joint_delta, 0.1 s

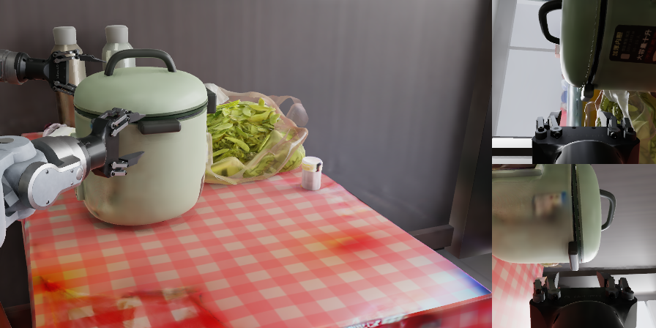R joints -89 54 -9 129 -77 -18 -3, 374 -4 235, 86 51 -7, 9 -1 100, 63. L joints 143 -12 -67 -94 28 -29 -36, 479 402 257, 81 -57 -9, -10 1 -99, 63. Camera -26 -836 519, 56 75 -35, 80 -60 2

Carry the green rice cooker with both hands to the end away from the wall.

R504502494494496505502499 L501506513501522517480501
